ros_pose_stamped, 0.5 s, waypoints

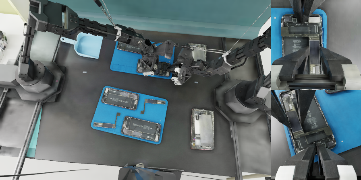R 133 -143 20, 30 70 -65, 92 -39 0, 0. L 116 -76 29, -7 -44 -89, -100 6 6, 18. Camera -320 -8 778, 39 2 -92, 10 -99 2
right_pose: {position: {x: 0.1327, y: -0.1432, z: 0.0205}, orientation: {x: -0.758, y: -0.500, z: -0.349, w: 0.230}}
right_gripper: {position: 0.0000}
left_pose: {position: {x: 0.1165, y: -0.0757, z: 0.0293}, orientation: {x: 0.673, y: -0.702, z: 0.138, w: 0.186}}
left_gripper: {position: 0.0184}

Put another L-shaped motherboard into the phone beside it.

right_pose: {position: {x: 0.1324, y: -0.1456, z: 0.0179}, orientation: {x: -0.762, y: -0.502, z: -0.340, w: 0.226}}
left_pose: {position: {x: 0.1155, y: -0.0761, z: 0.0275}, orientation: {x: 0.673, y: -0.703, z: 0.137, w: 0.185}}
left_gripper: {position: 0.0049}
